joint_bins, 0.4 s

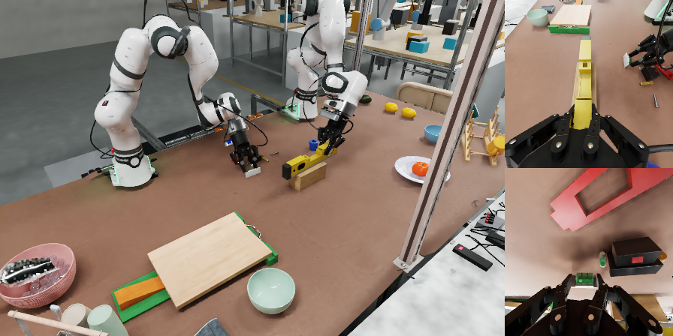R joints 52 26 20 -133 -80 134 -35, 253 -90 20, 61 -8 -79, 8 100 -3, 55. L joints -27 17 -8 -130 -66 153 114, 460 154 118, 2 -56 -83, -100 -1 -1, 33. Camera 1270 -850 857, -67 51 -55, 61 79 -1

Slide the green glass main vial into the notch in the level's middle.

127 127 128 127 126 130 129 157 128 128 128 128 128 128 129 0
